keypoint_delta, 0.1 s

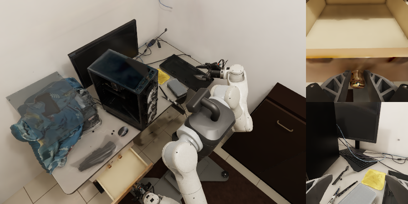R 304 935 872, -93 23 29, 30 0 95, 82. L -109 1351 222, -53 65 54, 71 0 70, 20. Camera 1194, 1 83 56, 100 -1 0

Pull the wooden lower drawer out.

L511506487495505489512506504
